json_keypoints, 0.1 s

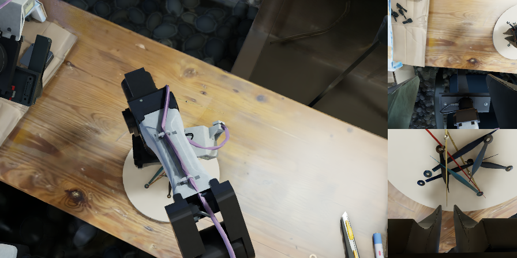R 296 93 40, -1 -2 -100, -90 -43 2, 15. L 271 279 327, 49 2 -87, 2 -100 -1, 87. Camera 20 -113 1111, 33 12 -94, 35 -94 0
{"right": {"points": [297.3, 95.3, 159.9, 311.6, 100.7, 39.6, 279.6, 85.3, 40.3]}, "left": {"points": [212.7, 276.6, 431.5, 271.7, 225.4, 326.0, 270.1, 332.3, 327.3]}}

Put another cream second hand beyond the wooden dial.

{"right": {"points": [296.6, 96.8, 152.9, 311.3, 102.3, 32.6, 279.1, 87.0, 33.2]}, "left": {"points": [212.7, 276.6, 431.7, 271.8, 225.3, 326.1, 270.1, 332.3, 327.5]}}
